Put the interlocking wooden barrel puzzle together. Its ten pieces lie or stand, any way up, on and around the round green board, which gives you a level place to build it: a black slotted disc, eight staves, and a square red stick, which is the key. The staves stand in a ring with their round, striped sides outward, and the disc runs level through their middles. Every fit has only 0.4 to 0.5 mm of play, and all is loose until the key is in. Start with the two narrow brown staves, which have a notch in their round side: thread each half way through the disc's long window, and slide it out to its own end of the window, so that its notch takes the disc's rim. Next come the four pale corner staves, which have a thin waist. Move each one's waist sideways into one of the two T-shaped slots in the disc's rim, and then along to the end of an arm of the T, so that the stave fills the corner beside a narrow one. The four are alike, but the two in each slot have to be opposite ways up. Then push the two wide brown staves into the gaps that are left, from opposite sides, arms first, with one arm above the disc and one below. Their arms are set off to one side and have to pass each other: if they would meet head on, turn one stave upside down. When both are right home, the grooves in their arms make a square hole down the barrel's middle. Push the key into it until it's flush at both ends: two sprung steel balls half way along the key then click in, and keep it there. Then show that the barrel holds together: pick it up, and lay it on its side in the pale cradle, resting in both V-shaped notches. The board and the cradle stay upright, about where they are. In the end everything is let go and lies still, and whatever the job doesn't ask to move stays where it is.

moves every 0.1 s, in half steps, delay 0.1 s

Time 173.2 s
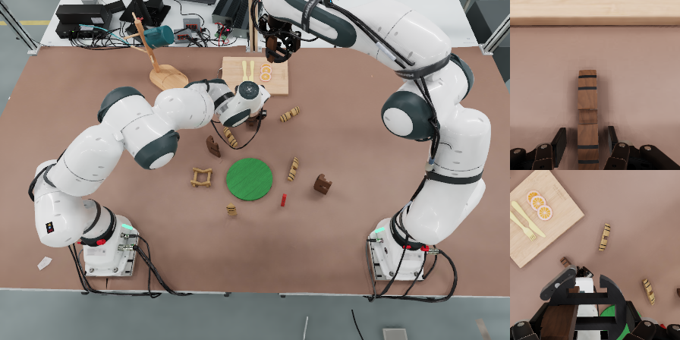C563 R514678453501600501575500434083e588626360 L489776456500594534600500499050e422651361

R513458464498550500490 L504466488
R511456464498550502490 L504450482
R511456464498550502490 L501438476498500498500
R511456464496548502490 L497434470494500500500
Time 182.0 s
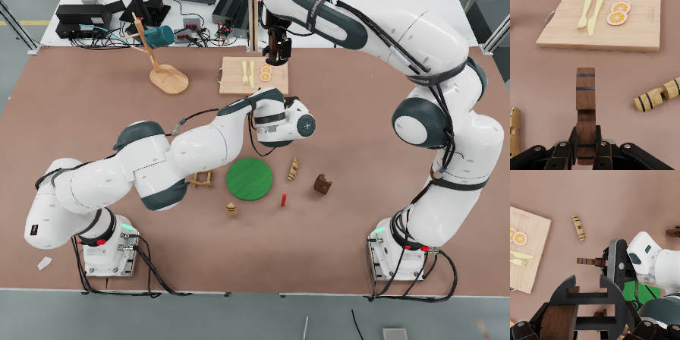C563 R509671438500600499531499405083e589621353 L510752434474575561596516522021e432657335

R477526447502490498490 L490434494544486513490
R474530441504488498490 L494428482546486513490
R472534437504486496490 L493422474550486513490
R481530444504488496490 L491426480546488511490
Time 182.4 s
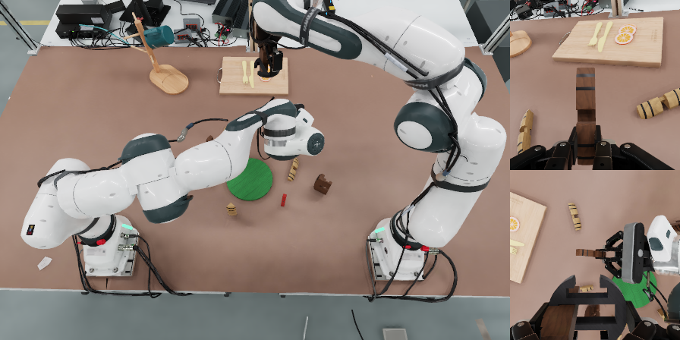C563 R502676431499600499537499407083e589620350 L510746429466563570594517530021e434661328

R477534443504488496490 L489422474550490511490
R472536441504488498490 L487418472552490511490
R479530451504490498490 L483424480548490511490
R477532447504488498490 L481418472552490511490
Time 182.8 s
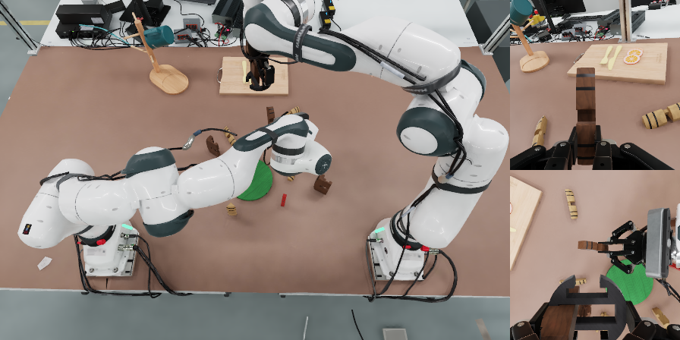C563 R496682424499600498542499409083e588619348 L510741423461550577592517535021e435664322

R475534443504486496490 L477412467558490510490
R485524456504490496490 L479422479550492509490
R491518464504492498490 L475418469554494509490
R495512474504494498490 L469412465558494508490
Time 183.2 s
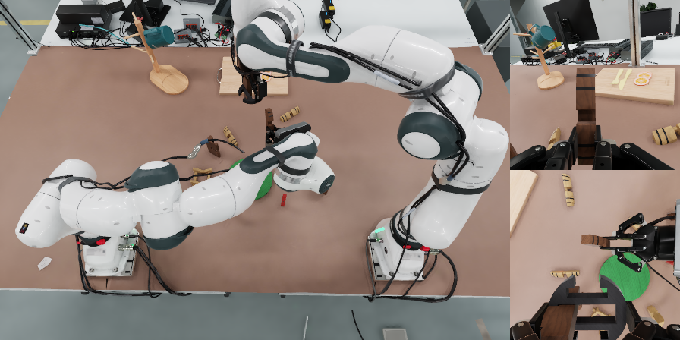C563 R490688416500600498547498412083e587619346 L508735417456534583590515541021e435669315

R504504486504496498490 L457404459564494510490
R508498490504496498490 L449400451566494510490
R510494496506498498490 L441402452566496510490
R512492498506498498490 L439406458562498510490
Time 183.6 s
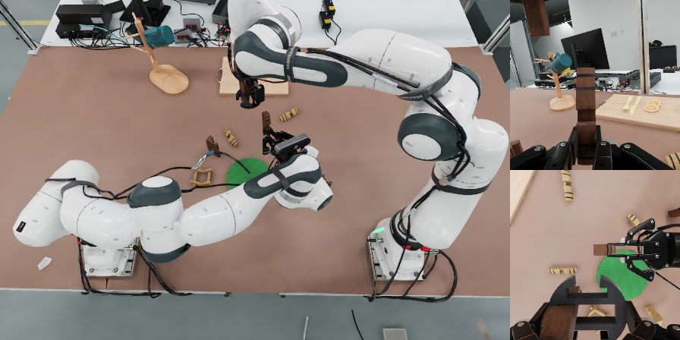C563 R489690414500600498548499413083e587619346 L503728410452512587588510547021e435674307

R512492498 L449418473550498507490
R514492496 L454420495540500505490
R512494494 L458418511534500503490
R510494496 L464422519528500501490
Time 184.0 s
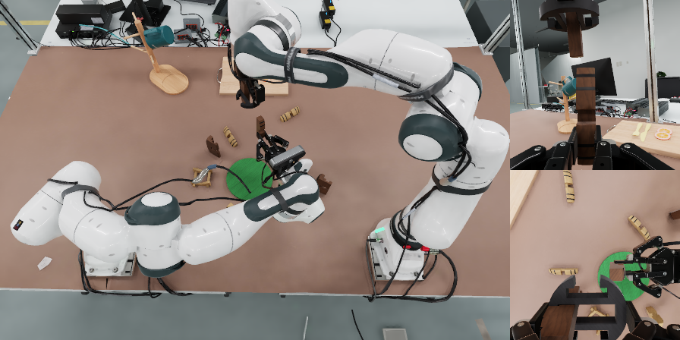C563 R489689414500600500549500413083e587619345 L498723405452494587587506549021e433677300

R508498500 L467428521522500499490
R504500502 L472434519518502498490
R500502504 L476440517516502498490
R498502504 L480442515514504498490
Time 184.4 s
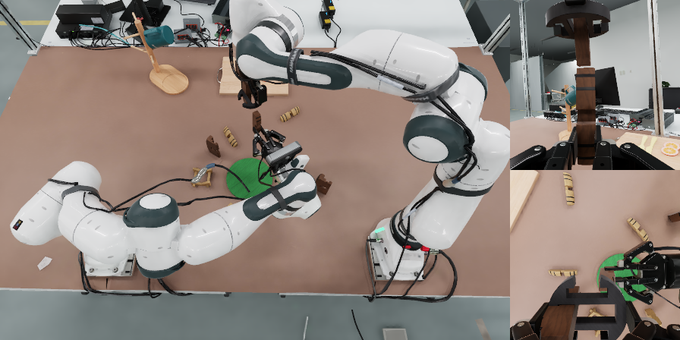C563 R491688414501600501549500413083e588618344 L494719408450488586586504551021e433676299

R496502502 L482446514512504498490
R496502500 L482446514510506498490
R496502500 L482446516510506498490
R496502500 L482450512510504498490
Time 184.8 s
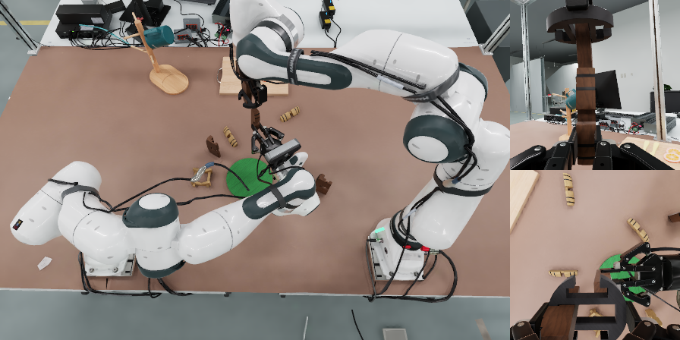C563 R491688414501600501549500413083e588618344 L493717410450487586586504551021e433676299

R496502502 L482452508508504496490
R496502502 L486456506508504496490
R496502502 L488458504508506496490
R498502502 L488458504508506496490
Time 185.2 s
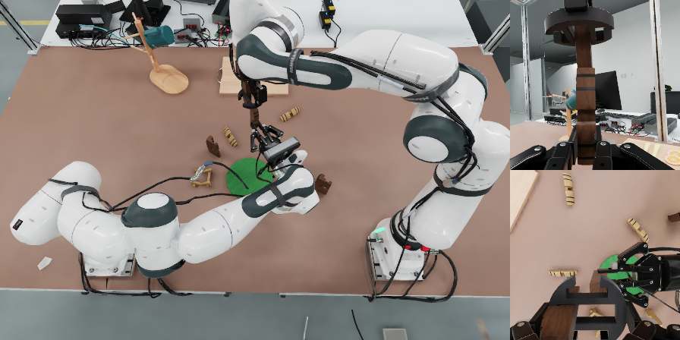C563 R491688414501600501549500413083e588618344 L493716411450487586586504551021e433675299

R498502502 L488458504510506498490
L486466502506504498490
L482480502
L484492504
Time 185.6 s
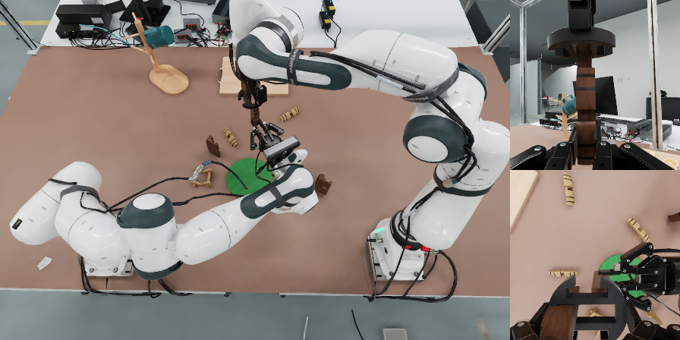C563 R491689414501600501549500413083e588618344 L493711410452485587588500548021e431672297

L488500506
L496502506
L502504504
L506502502
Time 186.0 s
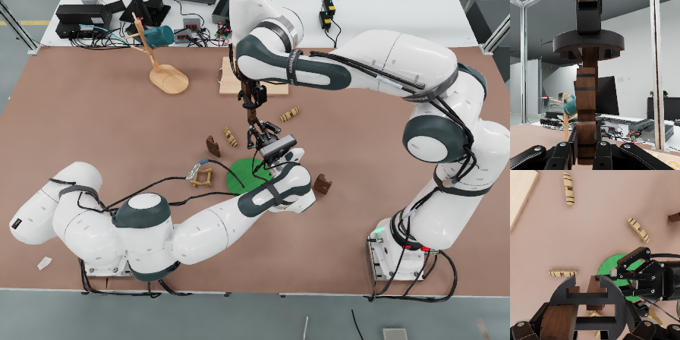C563 R491689414501600501549500413083e588618344 L490711411452485586587501549021e431670297

L508500500
L508500500
L508502500
L506502500
L506502500
L506502500
L504502502
hold
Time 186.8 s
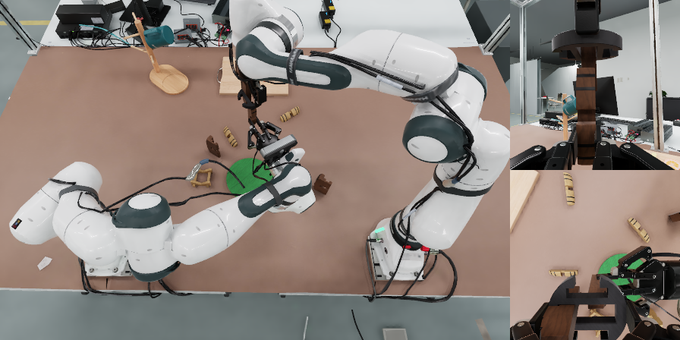C563 R490689414500600501549500413083e588618344 L491711411452485587588500548021e431670297

hold
hold
hold
hold
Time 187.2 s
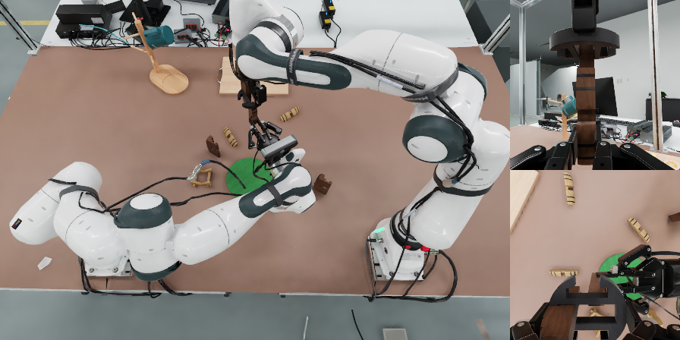C563 R490689414500600501549500413083e588618344 L492711411453484587588500548021e431671297

L498498496
L498498496
L496498496
L496498496
L496500496
L498500498
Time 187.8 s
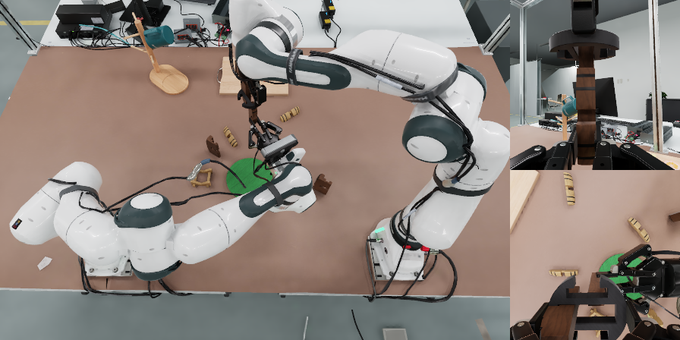C563 R490689414500600501549500413083e588618344 L492711411452484586588500548021e431671297

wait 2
L498498498
L498494500
L498486502502502500490
L498480504
L498476504502504498490
L498474504
L498478502
L498484502
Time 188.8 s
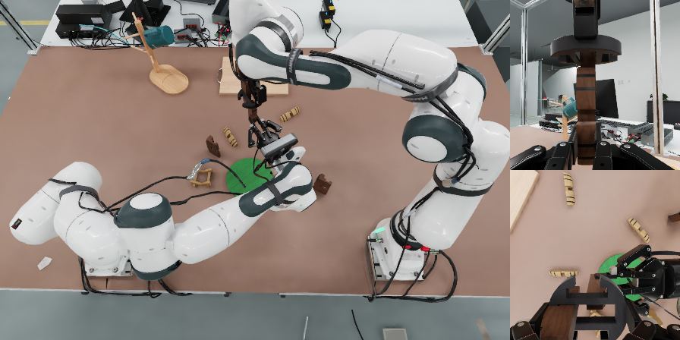C563 R490689414501600501549500413083e588618344 L492709412452484586587499549021e431671297

L498488502
L498490502
L496490502
L496490502
L496492502
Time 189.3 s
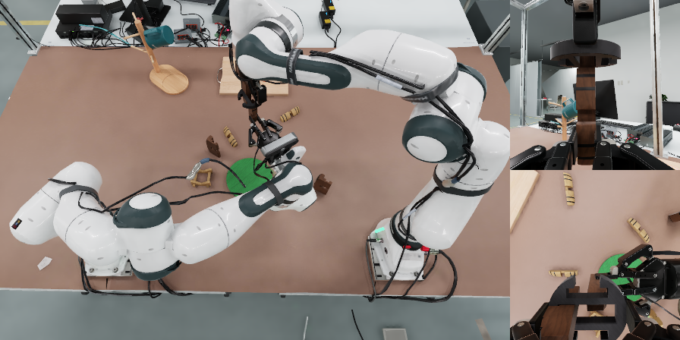C563 R490689414501600501549500413083e588618344 L492708412452483586588499548021e431670297

L496496502
hold
hold
hold
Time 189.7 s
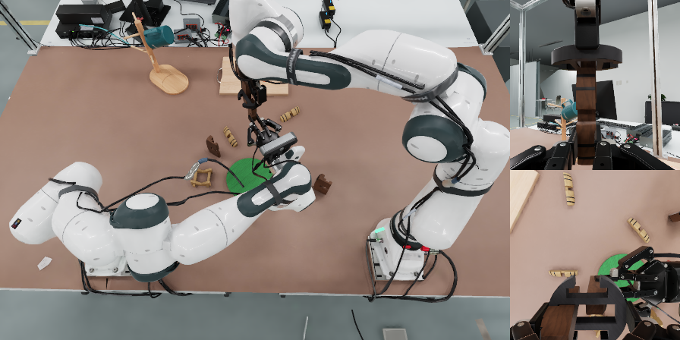C563 R490689414501600501549500413083e588618344 L491707412453484587588500547021e430669296

hold
hold
hold
hold
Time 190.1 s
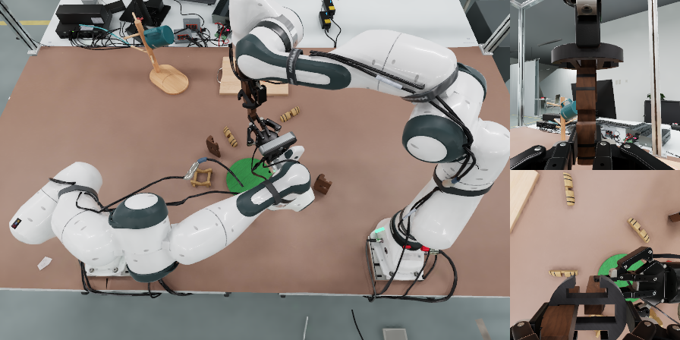C563 R490689414501600501549500413083e588618344 L491707412453484587588499547021e430668296

hold
L502498500502500502490
hold
L502498500
hold
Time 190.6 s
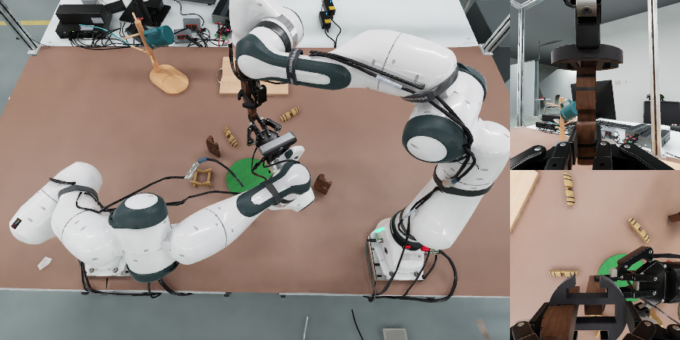C563 R490689414501600501549500413083e588618344 L491707412454484587588499547021e430668296

hold
hold
hold
hold
hold
L502498500
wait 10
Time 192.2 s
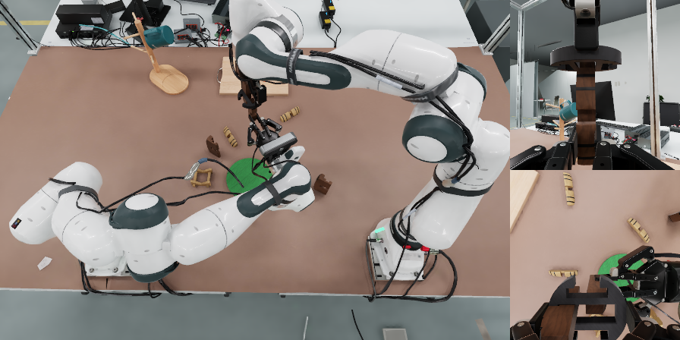C563 R490689414501600501549500413083e588618344 L491707412454483587588499547021e430669296

hold
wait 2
L500498502
L500496502
L500492500
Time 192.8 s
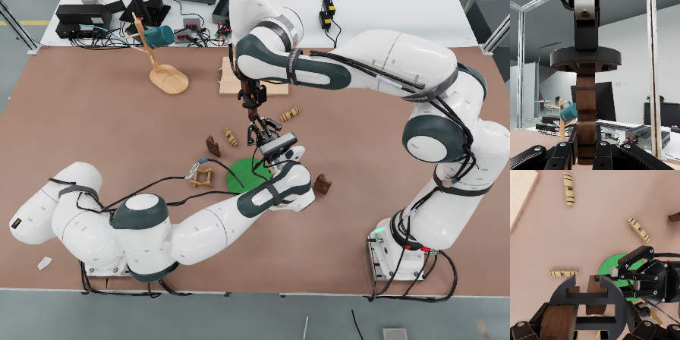C563 R490689414501600501549500413083e588618344 L491706412454483587588499547021e430669296

L500492500
L498490498
L498492498
L498492498
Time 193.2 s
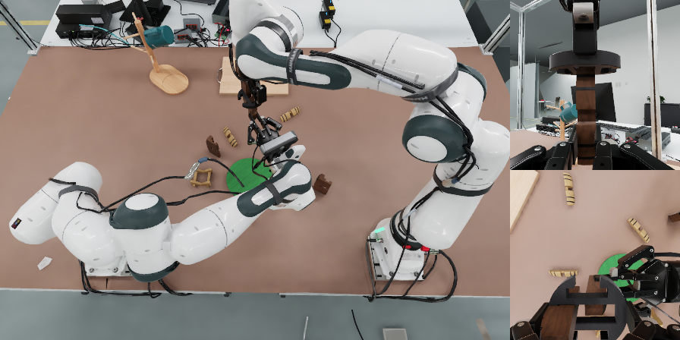C563 R490688414500600501549500413083e588618344 L492705412453483587588499547021e430669296

L498494498
L498494498
L498494498
L498494498
L498494498
L498494496
L498494496
L498496498
L498496498
L498504498
L496508500
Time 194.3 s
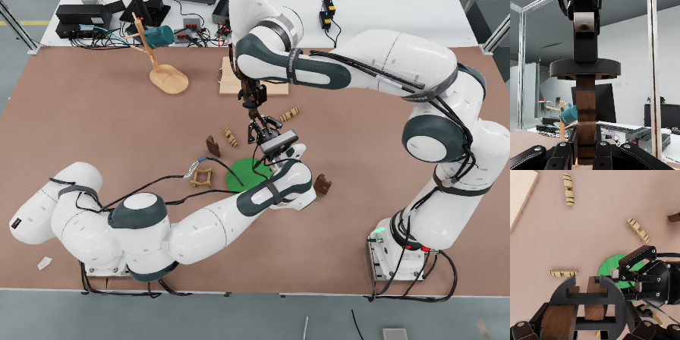C563 R491689414501600500549500413083e588618344 L492703412453483587588499547021e430668296

L496510500
L496510500
L498510500
L500508500
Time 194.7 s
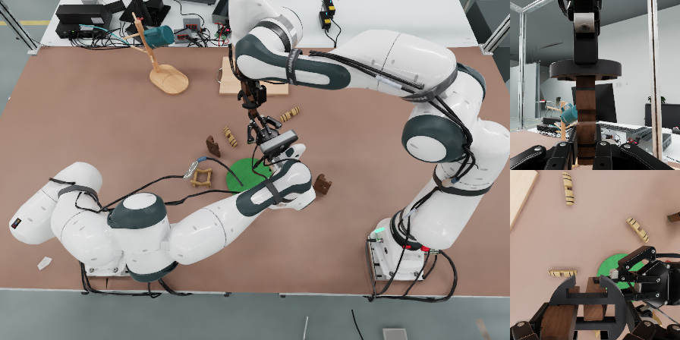C563 R490689414501600500549500413083e588618344 L491704412453483587588500547021e430668296

L502506502
L502506502
L502504502
L502504502
L502502502
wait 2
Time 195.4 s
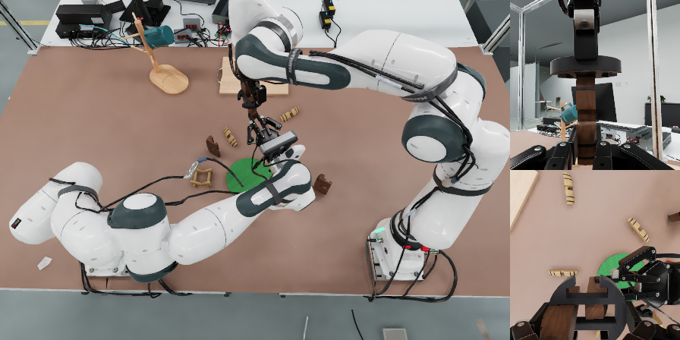C563 R490689414501600500549500413083e588618344 L491705412454483587588500547021e430668296

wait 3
L500494502
L500490502
L500478502
L500470502
L500462500
L500456498
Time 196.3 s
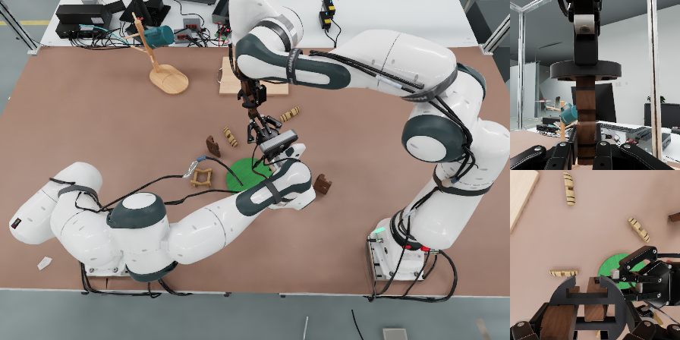C563 R490689414501600501549500413083e588618344 L491702412453483587588499547021e429667296

L500456496
L498454494
L498456494
L498456494
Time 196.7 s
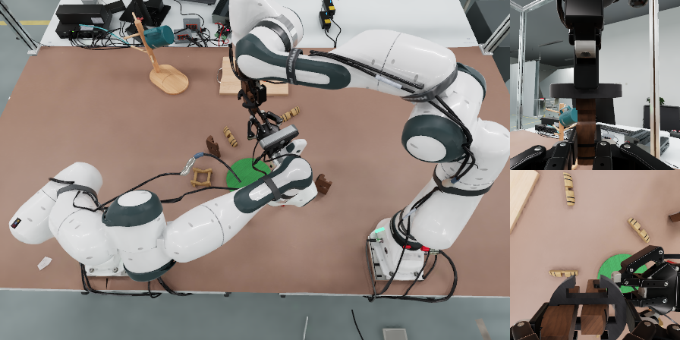C563 R490689414501600501549500413083e588618344 L492697413453484587588497547021e428664296

L498462494500500506490
L498466494500500506490
L498476494500500506490
L498482494498500506490
